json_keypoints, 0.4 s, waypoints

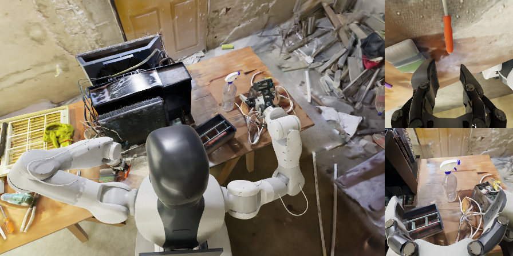R 448 -339 408, 93 27 -25, 28 -96 0, 126. L 220 307 74, -5 -2 -100, -26 -96 3, 34. Camera -185 -46 1226, 49 -2 -87, -4 -100 -1
{"right": {"points": [336.8, -370.9, 438.3, 428.2, -268.5, 408.1, 468.7, -409.0, 408.2]}, "left": {"points": [225.9, 309.0, 194.3, 212.8, 280.9, 75.3, 226.9, 332.8, 73.7]}}

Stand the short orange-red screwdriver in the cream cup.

{"left": {"points": [225.6, 308.9, 174.1, 213.2, 279.7, 55.3, 226.2, 331.6, 53.3]}}
